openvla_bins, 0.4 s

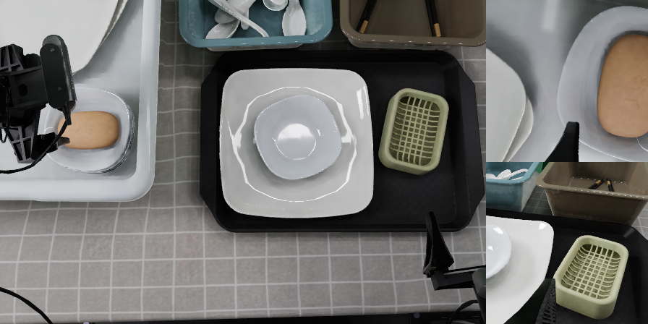R 290 69 626, -12 -88 47, 99 -14 -2, 100. L -255 -67 679, 21 6 98, 20 97 -10, 72. Camera 782, 0 -19 -98

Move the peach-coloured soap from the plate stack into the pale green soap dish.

128 128 128 128 128 128 255 128 129 136 120 126 144 183
